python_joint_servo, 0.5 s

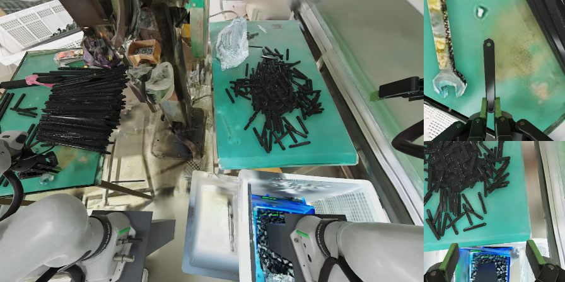R joints -4 -62 -7 -161 -4 126 -5, 346 -447 375, 45 -3 -89, 0 -100 3, 91. L joints 39 -2 12 -164 -1 162 8, 229 660 43, 1 -1 -100, 71 -70 2, 12. Camera 67 6 690, 43 0 -90, 1 -100 0
right.servo_j([-0.071, -1.080, -0.115, -2.805, -0.072, 2.194, -0.093])
right.gripper.move(0.091)
left.servo_j([0.682, -0.028, 0.209, -2.858, -0.017, 2.829, 0.143])
left.gripper.move(0.012)

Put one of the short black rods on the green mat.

left.servo_j([0.672, 0.103, 0.190, -2.816, -0.090, 2.921, 0.193])
left.gripper.move(0.000)
